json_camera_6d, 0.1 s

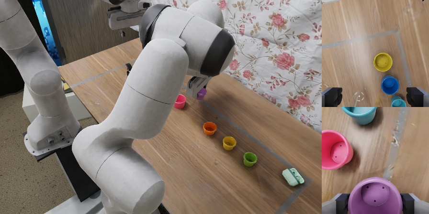R 178 -73 1156, 1 71 71, 60 -57 56, 59. L -129 -343 1160, -1 71 71, 91 -28 29, 78. Camera 837, 0 -71 -70
{"right": {"position": [0.178, -0.073, 1.156], "rotation": [-0.803, -0.415, 0.428, 0.596, -0.572, 0.563], "gripper": 0.059}, "left": {"position": [-0.129, -0.343, 1.160], "rotation": [-0.405, -0.649, 0.644, 0.914, -0.283, 0.290], "gripper": 0.078}}

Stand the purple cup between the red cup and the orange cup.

{"right": {"position": [0.177, -0.074, 1.151], "rotation": [-0.808, -0.415, 0.418, 0.589, -0.570, 0.573], "gripper": 0.055}, "left": {"position": [-0.129, -0.343, 1.160], "rotation": [-0.406, -0.648, 0.644, 0.914, -0.283, 0.291], "gripper": 0.078}}
